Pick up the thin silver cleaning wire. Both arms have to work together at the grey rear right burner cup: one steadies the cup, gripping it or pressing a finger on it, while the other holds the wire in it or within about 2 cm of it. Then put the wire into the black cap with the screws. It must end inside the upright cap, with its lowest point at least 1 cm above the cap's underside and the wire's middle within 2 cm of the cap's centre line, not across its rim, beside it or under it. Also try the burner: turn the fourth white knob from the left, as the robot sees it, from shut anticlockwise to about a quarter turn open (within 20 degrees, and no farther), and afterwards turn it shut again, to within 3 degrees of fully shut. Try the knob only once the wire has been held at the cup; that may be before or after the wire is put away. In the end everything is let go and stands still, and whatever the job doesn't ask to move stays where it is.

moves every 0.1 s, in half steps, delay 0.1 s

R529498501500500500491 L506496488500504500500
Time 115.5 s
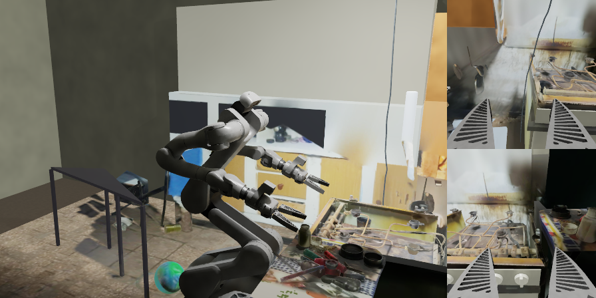C513 R582666621585535460457501410119e445620707 L636670739584538461458498409119e491614810

R561496502500500500491 L512492479500506500500
R575490500499500498495 L515486471499508498500
R577486499497500499491 L515486471499508498493
R577486499497500499491 L515486471500510500493
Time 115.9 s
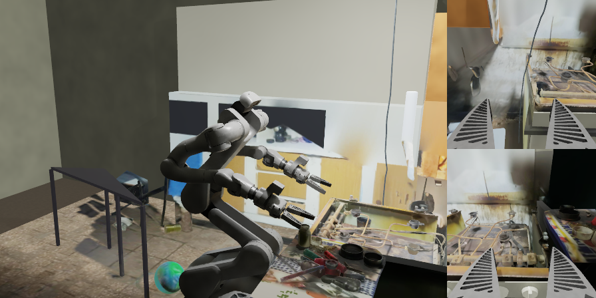C513 R592666622585536460457502410107e450630704 L638669735582538458455499411117e493618810

R578486496 L517486470500510500500
R578488496498500496491 L517484470499508498500
R577488499497500499490 L517484470499508498500
R576488497497500499495 L515486471499508498500
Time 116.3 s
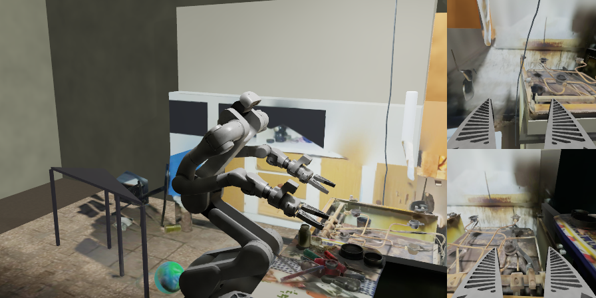C513 R607665622585535460457501410093e463645698 L640667730579539453449499414112e498624812

R576488497499500498491 L516484468499510498492
R576488497499500498491 L517484470499510498492
R576488497 L517484470499508498500
R576488497497502499491 L515486471499508498500e543530511
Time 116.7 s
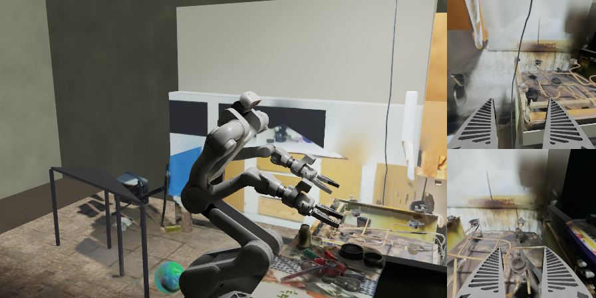C513 R622664623585535461458501409081e479655693 L643665724577538448444499417103e505631812

R576488497497502499491 L514484469499510498500e545530512
R576488497499500498495 L516486473500508500500
R575492495499500498490 L515488471500508500492
R577494494500500500490 L517484470499508498492
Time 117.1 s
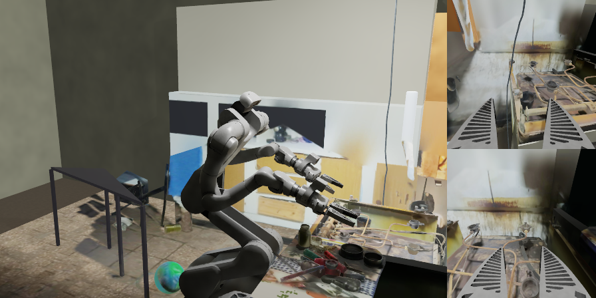C513 R637663623585535460457501410069e494660690 L646664719573538444440499420102e513637813

R575496495 L515484471499510498500
R575498491501502506494 L516488473500510500500
R574504487503502512493 L516490473500508500500
R575502486506500513500 L516488473499508498500
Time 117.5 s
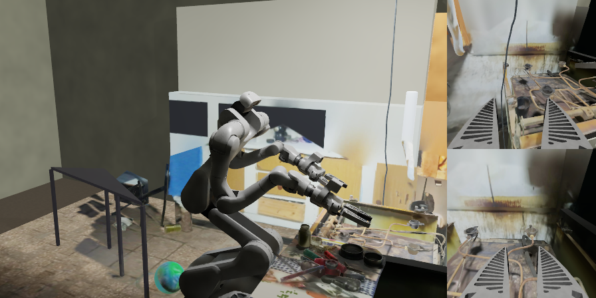C513 R651665622583538460457500410057e512661687 L648661713570538440435499424095e521643813

R573506481507500514494 L515488471499508498492e551518504
R572508479509500518494 L516490473500508500492e555518505
R572508479510500517500 L517490476502508499500
R570512480510500517494 L517488474502508499500
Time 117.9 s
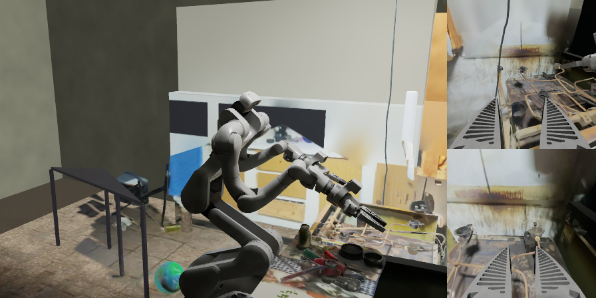C513 R666669617577552462456500410049e537654683 L651659707566538435430499428087e532647813

R568522485509498520494 L516488473500508500500
R565524482509498520500e608412526 L516488473499508498500
R562534499516496524500 L518488469499510498492
R558540505517496525500 L518488463500512500492
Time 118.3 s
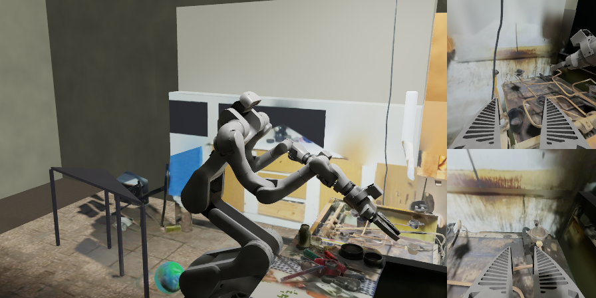C513 R675676611568564465455498410043e554644682 L654657703563537432427500432086e540650812

R545520510512498516500 L514490473500508500500
R527526496509498514495 L507492488
R513522494505498511495 L500500496e511494510
R508502498 L498502496e508492512
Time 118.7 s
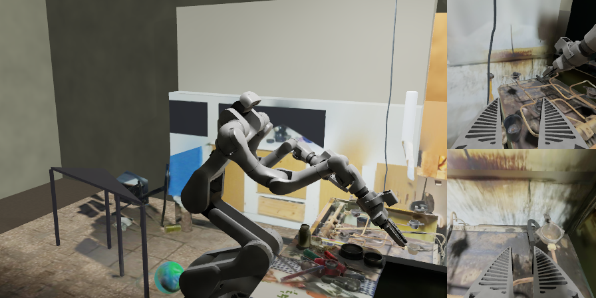C513 R682684611561574472457500410039e566632679 L656656699560537429424500435079e548652811

R503494501
hold
hold
hold
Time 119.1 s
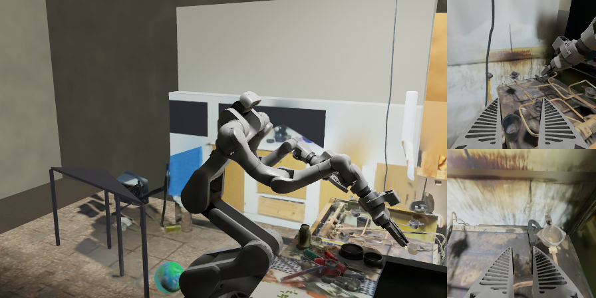C513 R683684611560575472458500409038e568630678 L656656698560537429424499435079e549651812

hold
hold
hold
hold
R508526494504502509491
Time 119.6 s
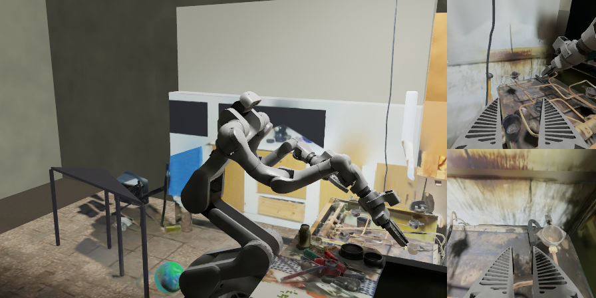C513 R683684611560575472458500409038e569629677 L656656698560537429424499435079e549651812

R515550489508502516491
R515524490505500511500
R520514491503500507495
R516528488504500509494
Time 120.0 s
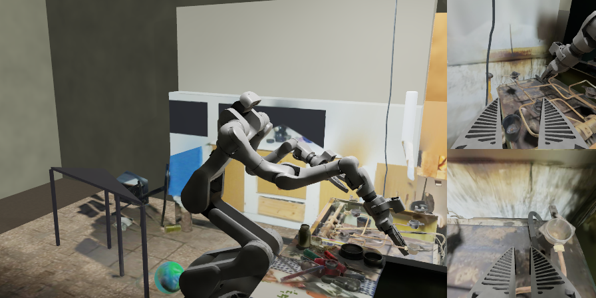C513 R684693610552582476457501410026e574622673 L656656698560537429424499435079e549651812

R516522492502500508500
R514514491501500506500
R513514494503500505500e515474466
R510512493e511480468
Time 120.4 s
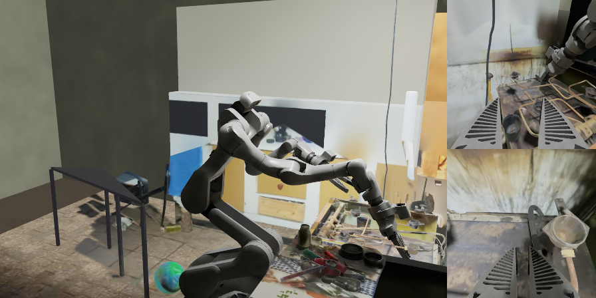C513 R686698610547585478457501410023e578616669 L656656698560537429424499435079e549651812

R503504483499502503500
R505504491501500502495e507486481
R506504495501500502495
R504508489
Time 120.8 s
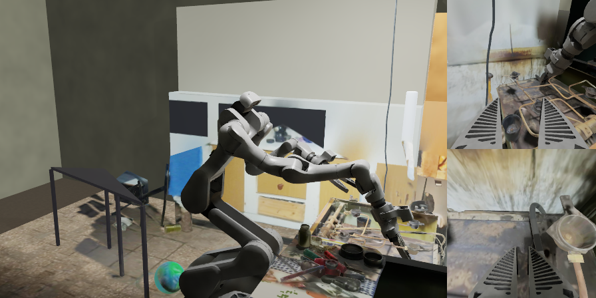C513 R686700609545587479457501410019e579613664 L656656698560537429424499435079e549651812

R505506493501500502500
R505508496
R504508494499502503500
R502506495
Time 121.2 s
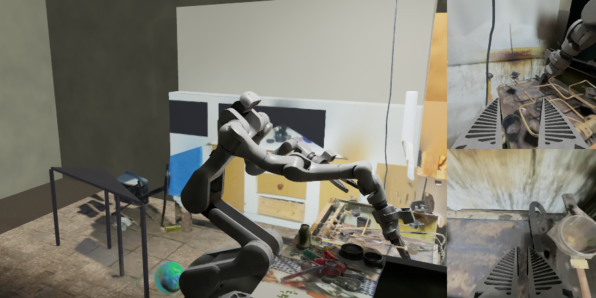C513 R687702608544588479457500410018e581610662 L656656698560537429424499435079e549651812

R500500500
R500500500
hold
hold
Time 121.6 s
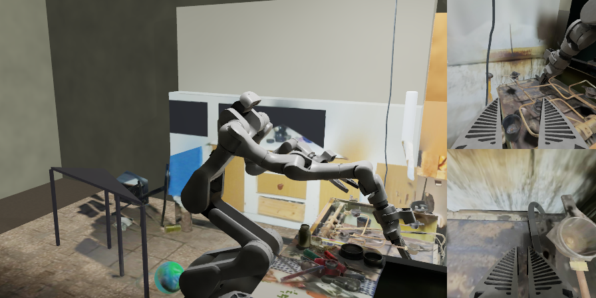C513 R687702608543588479456500410018e581608661 L656656698560537429424499435079e549651812

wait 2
R500502500
R500504500
hold
R500504500
R500506500
R500500500
hold
R498500501
R498498501
hold
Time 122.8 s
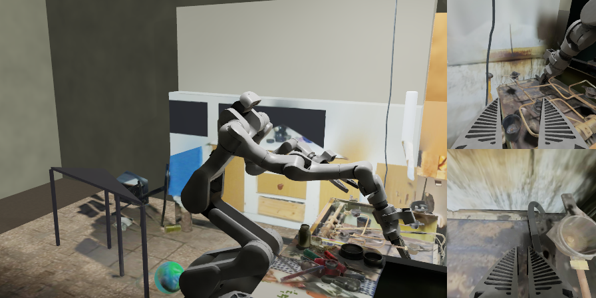C513 R687702608543587478456500410018e581609662 L656656698560537429424499435079e549651812

hold
hold
R499502503
hold
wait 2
